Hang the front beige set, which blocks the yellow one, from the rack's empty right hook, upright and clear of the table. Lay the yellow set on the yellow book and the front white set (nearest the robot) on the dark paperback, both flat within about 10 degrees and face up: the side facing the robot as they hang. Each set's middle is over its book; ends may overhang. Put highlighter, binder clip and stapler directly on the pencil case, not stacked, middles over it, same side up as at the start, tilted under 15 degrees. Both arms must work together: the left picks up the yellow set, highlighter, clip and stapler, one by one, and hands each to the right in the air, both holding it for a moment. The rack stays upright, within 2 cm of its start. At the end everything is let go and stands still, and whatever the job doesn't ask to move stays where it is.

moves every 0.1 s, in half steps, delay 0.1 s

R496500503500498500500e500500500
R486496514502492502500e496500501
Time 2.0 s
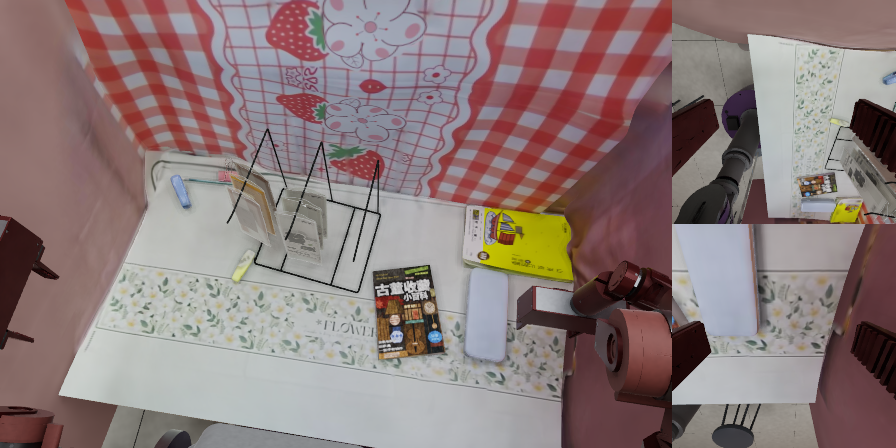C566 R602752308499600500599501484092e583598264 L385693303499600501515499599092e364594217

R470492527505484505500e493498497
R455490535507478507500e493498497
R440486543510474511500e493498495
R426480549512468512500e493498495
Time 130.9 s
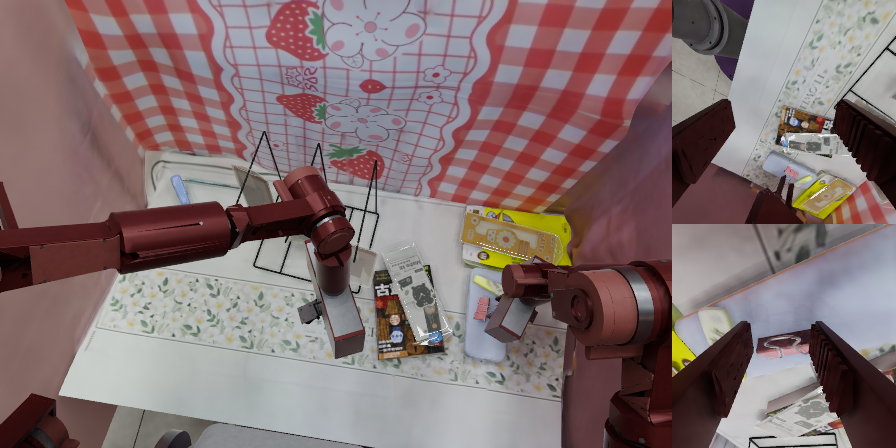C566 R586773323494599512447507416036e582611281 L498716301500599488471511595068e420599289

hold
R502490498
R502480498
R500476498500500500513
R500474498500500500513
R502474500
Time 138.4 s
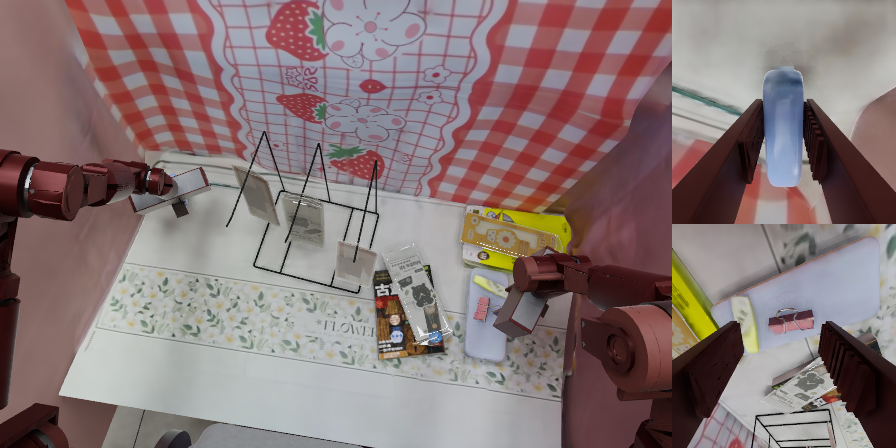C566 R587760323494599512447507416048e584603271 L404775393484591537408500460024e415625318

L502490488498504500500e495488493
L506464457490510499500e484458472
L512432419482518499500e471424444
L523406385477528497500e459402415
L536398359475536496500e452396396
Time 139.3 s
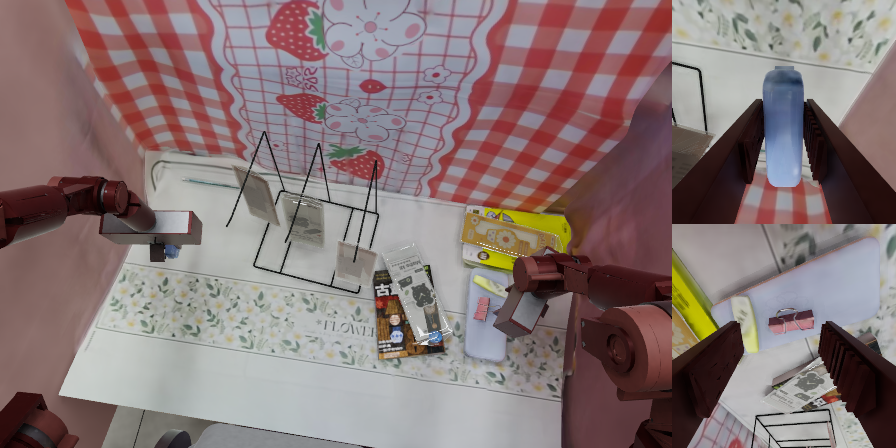C566 R587760323494599512447507416048e584603271 L415746348498599514400498502024e401597288

L508482474498508498500e491488477
L501496496
hold
hold
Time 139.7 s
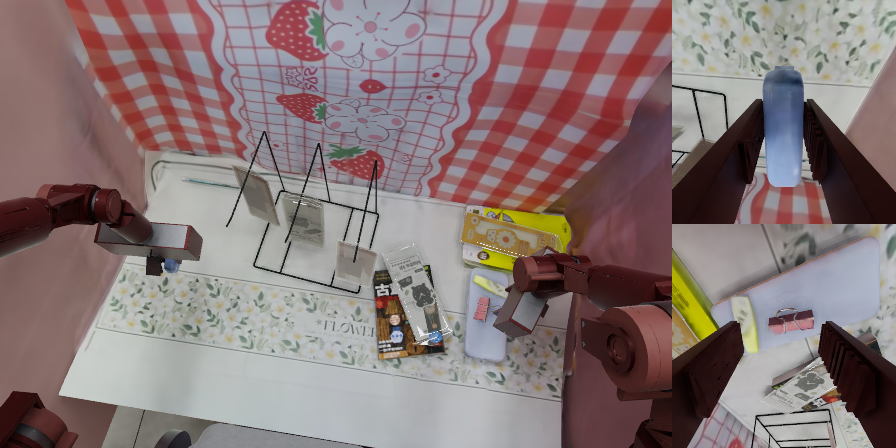C566 R587760323494599512447507416048e584603271 L417743341500599511400499508024e399593281

hold
L518498495498508500500e506500501
L566494480494532501500e520500501
L619488456488562500500e536502501
L659484424484586498500e548502499
L674480395482598499500e556504496
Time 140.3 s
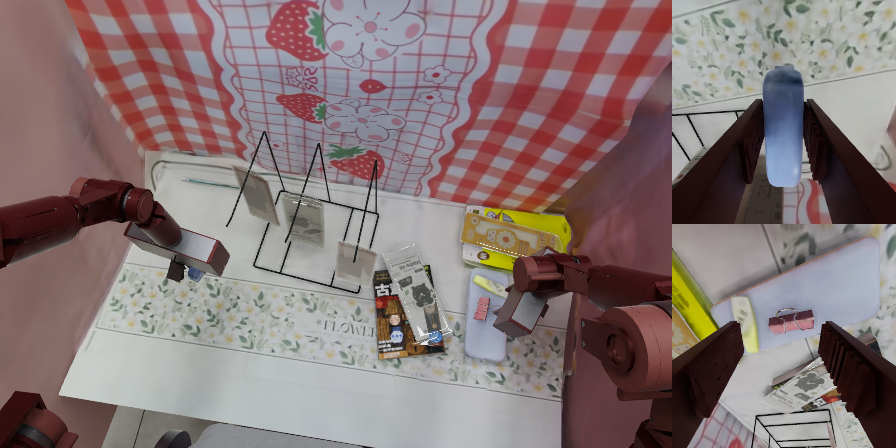C566 R587760323494599512447507416048e584603271 L436741334503600504409501541024e404594281

L671476371479602497500e558506495
L651472360479600497500e554508496
L622472367483588496500e546508495
L589476390485570494500e536506497
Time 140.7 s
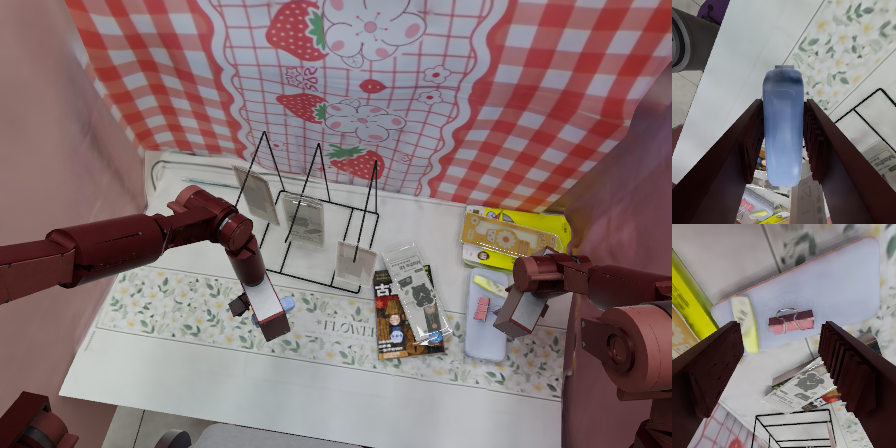C566 R587760323494599512447507416048e584603271 L470735307502599487462513592024e415595280

L548486430490542498500e522504499
L519496475498514500500e508502501
L504500497
hold
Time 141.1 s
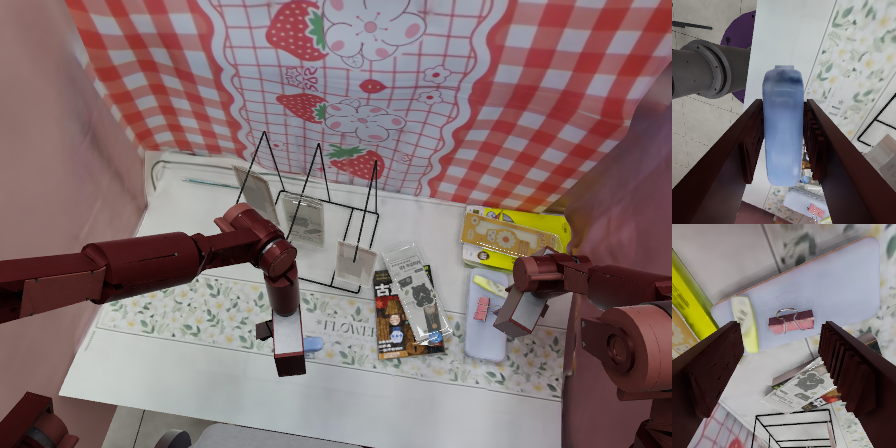C566 R587760323494599512447507416048e584603271 L480733294499598481488519597024e420596280

hold
hold
R465492493497496507500e505494491
R377466472494486525500e518482469
R288426445493472546500e530470443
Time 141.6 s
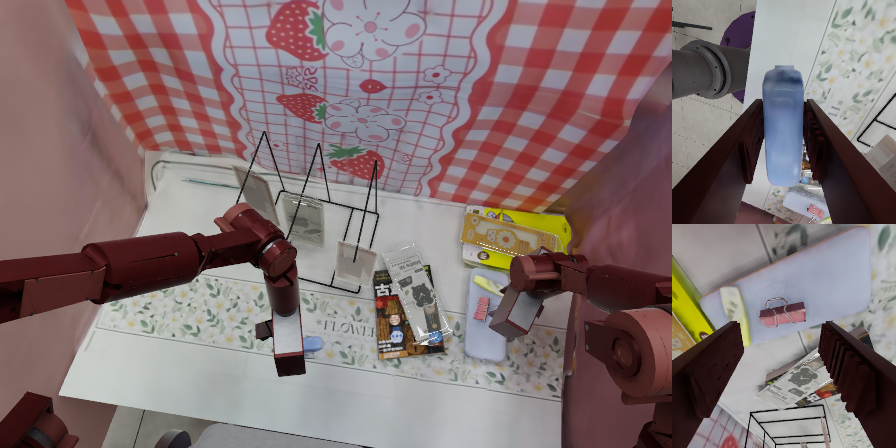C566 R580758321489599510450503414048e585602269 L479733294499598481488519597024e420596280

R246388425494462555500e534466428
R274378418497462551500e530472433
R353408439499474535500e522482454
R446462476500490512500e508494483
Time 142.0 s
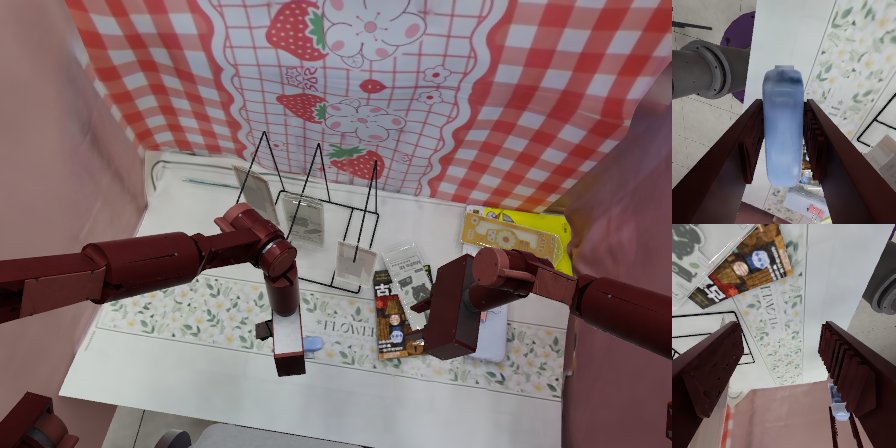C566 R533736305454589499476486404048e591596257 L479733294499598481488519597024e420596280

R491492497
hold
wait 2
R455496497499488508500e493510521
R356480481496466525500e473530563
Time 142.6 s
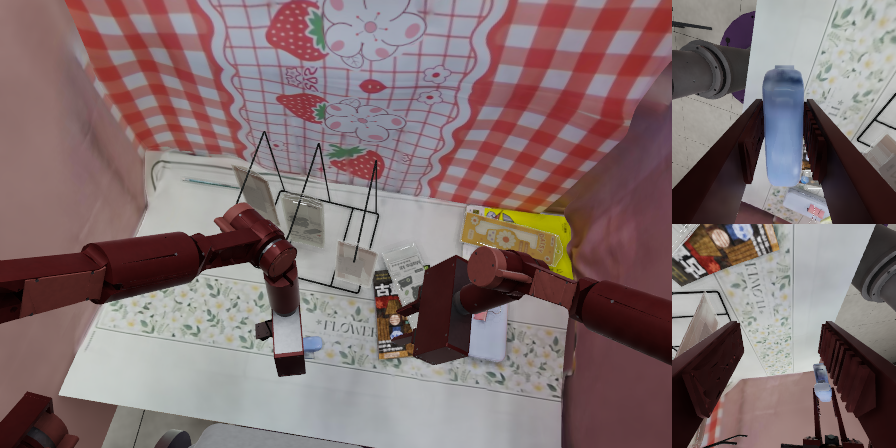C566 R527733304450586497480485403048e591596256 L479733294499598481488519597024e420596280

R286460463494452539500e459546589
R326460461493462535500e464542572
R426482479496484517500e485520533
R487500496
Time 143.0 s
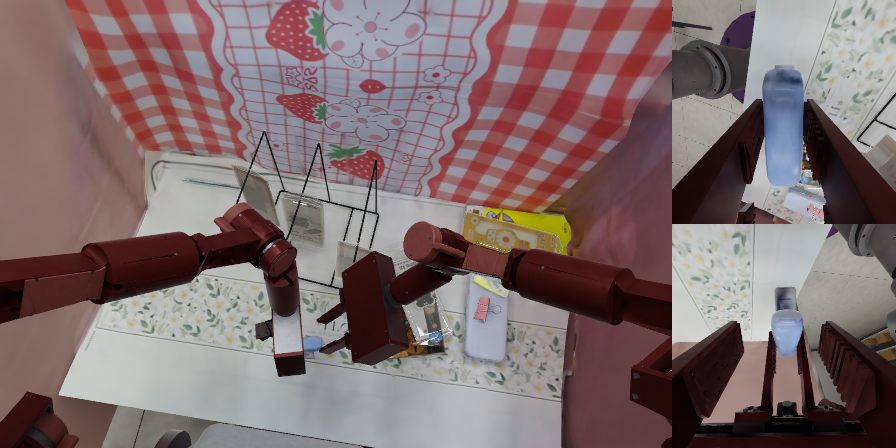C566 R493726298435573479511481402048e585603269 L479733294499598481488519597024e420596280

hold
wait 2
R498504498
R493510497
R493510497
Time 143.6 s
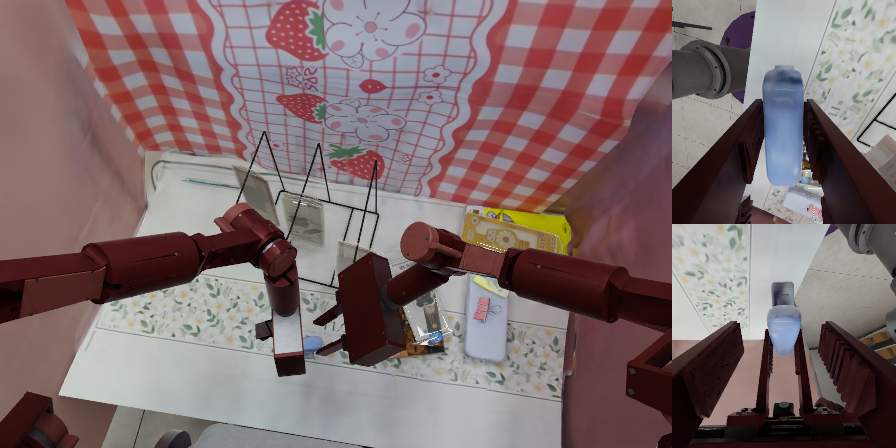C566 R492727297434572478512481403048e585604270 L479733294499598481488519597024e420596280

R495510497
R493508497
R493506497
R493506497
